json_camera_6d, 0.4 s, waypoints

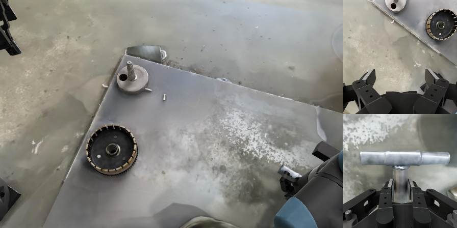R 296 201 709, 1 43 91, 81 53 -25, 24. L -317 -161 601, 1 43 90, 31 86 -41, 85. Camera 784, 0 -43 -90
{"right": {"position": [0.296, 0.201, 0.709], "rotation": [0.585, -0.735, 0.342, 0.811, 0.528, -0.253], "gripper": 0.024}, "left": {"position": [-0.317, -0.161, 0.601], "rotation": [0.951, -0.284, 0.125, 0.310, 0.856, -0.414], "gripper": 0.085}}

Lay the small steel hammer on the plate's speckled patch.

{"right": {"position": [0.259, 0.113, 0.748], "rotation": [0.674, -0.667, 0.318, 0.739, 0.608, -0.290], "gripper": 0.000}, "left": {"position": [-0.317, -0.161, 0.602], "rotation": [0.951, -0.283, 0.125, 0.310, 0.856, -0.414], "gripper": 0.085}}
